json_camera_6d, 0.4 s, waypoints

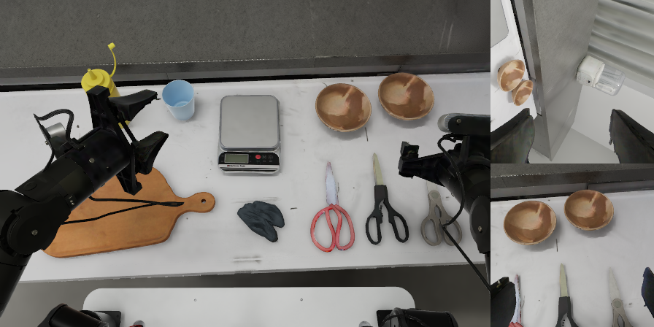R 319 -22 657, 7 -39 92, 100 4 -6, 99. L -129 -65 558, 51 -58 63, -8 -77 -63, 59. Camera 863, -1 -39 -92
{"right": {"position": [0.319, -0.022, 0.657], "rotation": [0.012, -0.921, -0.388, 0.997, 0.040, -0.064], "gripper": 0.099}, "left": {"position": [-0.129, -0.065, 0.558], "rotation": [-0.855, -0.274, 0.441, -0.081, -0.769, -0.635], "gripper": 0.059}}

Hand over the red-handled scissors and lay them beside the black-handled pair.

{"right": {"position": [0.319, -0.024, 0.656], "rotation": [0.012, -0.919, -0.394, 0.997, 0.041, -0.064], "gripper": 0.099}, "left": {"position": [-0.129, -0.066, 0.558], "rotation": [-0.855, -0.274, 0.440, -0.081, -0.768, -0.635], "gripper": 0.060}}
